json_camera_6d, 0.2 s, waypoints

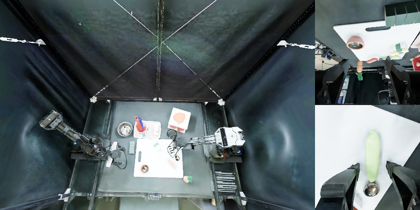R 135 350 1064, 0 44 90, 95 -27 13, 43. L -223 353 917, 69 43 58, 18 -88 44, 62. Camera 1127, 2 -44 -90
{"right": {"position": [0.135, 0.350, 1.064], "rotation": [-0.300, -0.855, 0.423, 0.954, -0.268, 0.134], "gripper": 0.043}, "left": {"position": [-0.223, 0.353, 0.917], "rotation": [-0.704, 0.193, 0.684, 0.185, -0.880, 0.438], "gripper": 0.062}}

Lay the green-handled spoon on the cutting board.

{"right": {"position": [0.135, 0.348, 1.061], "rotation": [-0.300, -0.855, 0.422, 0.954, -0.267, 0.136], "gripper": 0.044}, "left": {"position": [-0.223, 0.353, 0.916], "rotation": [-0.703, 0.192, 0.684, 0.185, -0.880, 0.438], "gripper": 0.062}}
